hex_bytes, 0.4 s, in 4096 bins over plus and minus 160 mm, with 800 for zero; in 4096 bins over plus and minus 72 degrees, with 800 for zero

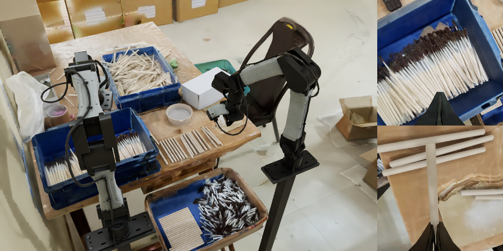R 164 912 1030, -8 99 11, -33 -13 94, 5. L -293 710 857, 0 91 40, 100 0 -1, 0. Camera 981, 0 67 74, 100 0 0

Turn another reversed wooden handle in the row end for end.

A647998138357E69D1FFF800800800800800800FFF
